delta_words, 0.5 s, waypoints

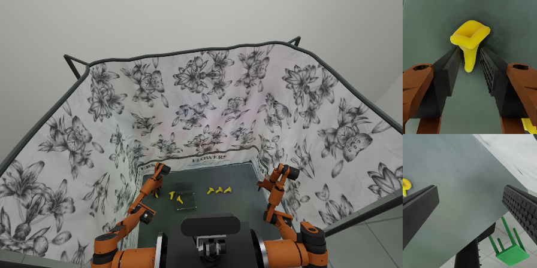R 396 1127 475, -1 100 -2, 74 0 -68, 73. L -392 1327 567, -21 95 -21, 65 30 70, 25. Camera 1347, -2 74 67, 100 2 0

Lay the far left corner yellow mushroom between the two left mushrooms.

R right 0 L right 14 up 30 away 2 tipaway 2 tipright 2 close 1
